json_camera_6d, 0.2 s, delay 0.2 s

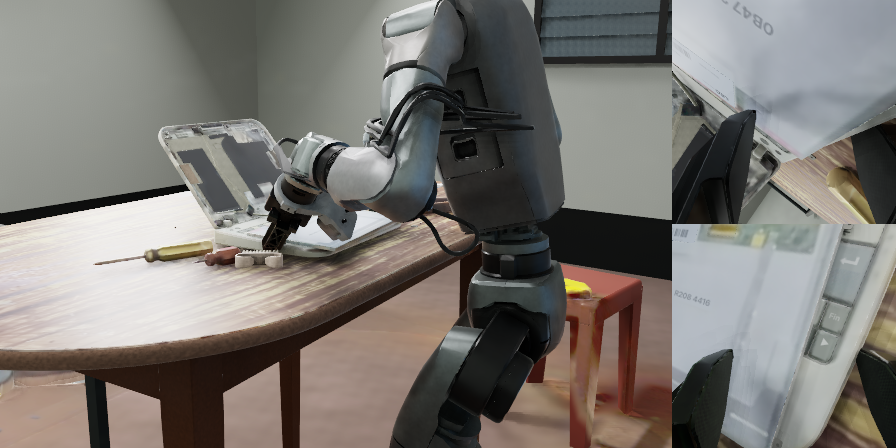R 61 -28 1185, -67 74 -9, 11 22 97, 62. L -88 17 1013, -37 58 72, -22 70 -68, 46. Camera 253, 0 -98 -21
{"right": {"position": [0.061, -0.028, 1.185], "rotation": [-0.738, -0.636, 0.227, 0.112, 0.216, 0.970], "gripper": 0.062}, "left": {"position": [-0.088, 0.017, 1.013], "rotation": [0.901, 0.414, 0.130, -0.224, 0.701, -0.677], "gripper": 0.046}}

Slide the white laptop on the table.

{"right": {"position": [0.058, -0.024, 1.178], "rotation": [-0.732, -0.646, 0.218, 0.083, 0.233, 0.969], "gripper": 0.060}, "left": {"position": [-0.089, 0.009, 1.023], "rotation": [0.899, 0.416, 0.138, -0.245, 0.737, -0.629], "gripper": 0.044}}
